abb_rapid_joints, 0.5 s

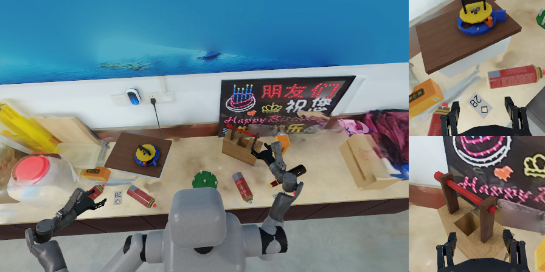R joints -3 8 34 -124 -7 48 56, 468 -318 273, 92 29 -28, 30 -95 0, 72. L joints 73 46 -76 -102 -43 10 -68, 263 514 231, 71 -40 -58, -57 -81 -12, 72. Camera -85 -13 1249, 55 -1 -83, -5 -100 -2
T_ROB_R: MoveAbsJ [-2.6,7.8,33.5,-124.1,-7.3,47.8,55.6], vmax, fine, tool0;
T_ROB_R: g_MoveTo 72.4;
T_ROB_L: MoveAbsJ [73.2,46.3,-76.4,-101.6,-42.6,9.7,-67.6], vmax, fine, tool0;
T_ROB_L: g_MoveTo 72.4;

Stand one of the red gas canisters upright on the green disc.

T_ROB_L: MoveAbsJ [68.3,39.6,-58.8,-114.7,-18.3,-21.1,-53.5], vmax, fine, tool0;
